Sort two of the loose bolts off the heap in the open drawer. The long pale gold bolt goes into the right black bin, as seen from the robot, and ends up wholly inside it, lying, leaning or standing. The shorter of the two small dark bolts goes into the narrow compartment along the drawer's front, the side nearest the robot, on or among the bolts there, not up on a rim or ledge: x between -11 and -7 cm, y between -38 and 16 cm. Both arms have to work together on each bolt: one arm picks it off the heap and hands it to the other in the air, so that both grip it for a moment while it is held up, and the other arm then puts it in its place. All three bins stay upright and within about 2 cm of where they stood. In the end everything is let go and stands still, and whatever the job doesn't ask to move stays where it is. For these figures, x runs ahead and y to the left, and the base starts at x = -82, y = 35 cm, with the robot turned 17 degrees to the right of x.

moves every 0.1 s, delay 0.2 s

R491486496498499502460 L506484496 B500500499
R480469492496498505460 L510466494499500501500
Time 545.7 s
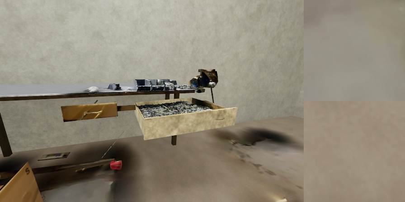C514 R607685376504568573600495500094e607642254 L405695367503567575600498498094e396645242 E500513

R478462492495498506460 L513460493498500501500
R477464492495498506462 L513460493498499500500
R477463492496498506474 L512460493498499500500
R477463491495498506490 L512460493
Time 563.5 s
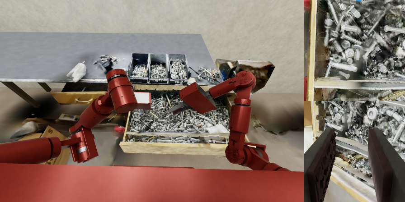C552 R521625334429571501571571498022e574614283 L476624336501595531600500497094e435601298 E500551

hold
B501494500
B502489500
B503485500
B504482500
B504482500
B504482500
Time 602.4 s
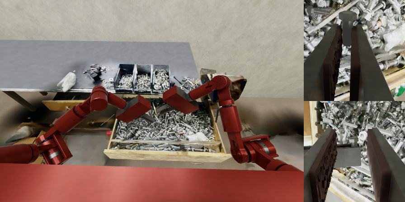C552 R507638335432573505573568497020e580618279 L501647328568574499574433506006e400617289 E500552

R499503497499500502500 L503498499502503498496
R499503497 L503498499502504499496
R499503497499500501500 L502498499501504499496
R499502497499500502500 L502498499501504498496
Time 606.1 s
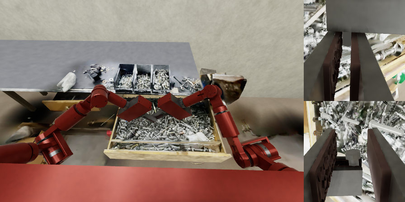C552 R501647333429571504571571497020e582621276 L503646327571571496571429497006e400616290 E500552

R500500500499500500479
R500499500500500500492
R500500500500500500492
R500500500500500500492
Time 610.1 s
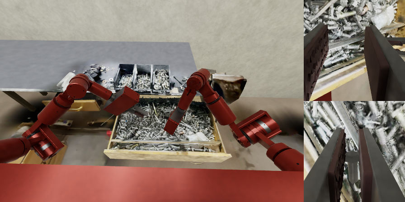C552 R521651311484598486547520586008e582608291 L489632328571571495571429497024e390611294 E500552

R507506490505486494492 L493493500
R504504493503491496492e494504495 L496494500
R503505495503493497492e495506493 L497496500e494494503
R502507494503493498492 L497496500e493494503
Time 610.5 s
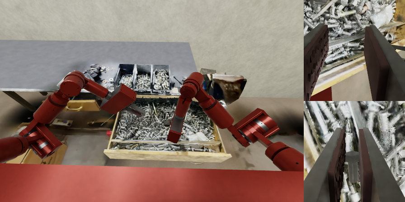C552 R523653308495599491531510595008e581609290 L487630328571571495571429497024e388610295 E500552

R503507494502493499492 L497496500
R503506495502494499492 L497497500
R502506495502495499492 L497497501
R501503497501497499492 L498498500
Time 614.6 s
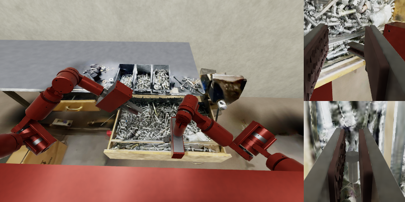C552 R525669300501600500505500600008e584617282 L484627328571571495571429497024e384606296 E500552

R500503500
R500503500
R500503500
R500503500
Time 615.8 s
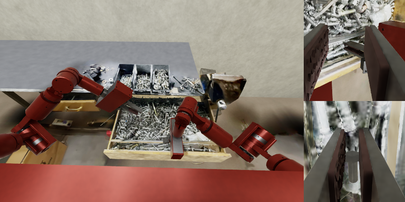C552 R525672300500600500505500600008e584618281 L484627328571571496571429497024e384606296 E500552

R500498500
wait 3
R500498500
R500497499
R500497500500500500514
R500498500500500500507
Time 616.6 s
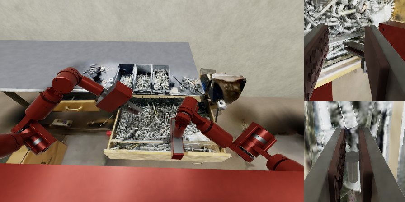C552 R526672300501600500505500600008e584618281 L484627328571571496571429497024e384606296 E500552

R500481500
R500464500
R499457501
R499458501
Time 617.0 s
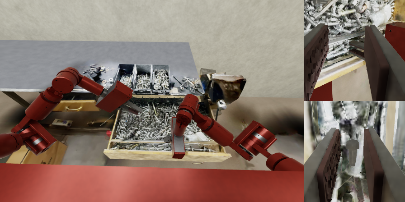C552 R526664300501600500505500600015e583616283 L484627328571571496571429497024e384606296 E500552

R499476501
R499493500
hold
hold
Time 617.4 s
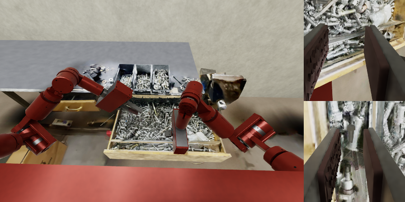C552 R525653301501600500505500600015e579611287 L484627328571571496571429497024e384606296 E500552

hold
hold
hold
hold
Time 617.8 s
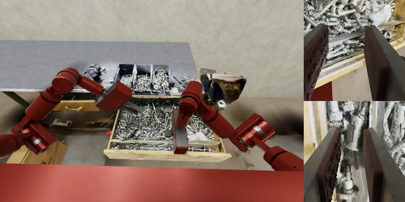C552 R526653301501600500505500600015e579611287 L484627328571571496571429497024e384606296 E500552

hold
hold
hold
hold
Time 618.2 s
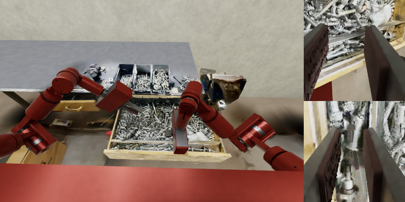C552 R526653301501600500505500600015e579612287 L484627328571571496571429497024e384606296 E500552

hold
hold
hold
hold
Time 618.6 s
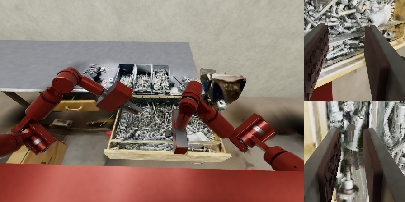C552 R526653301501600500505500600015e579612287 L484627328571571496571429497024e384606296 E500552

done
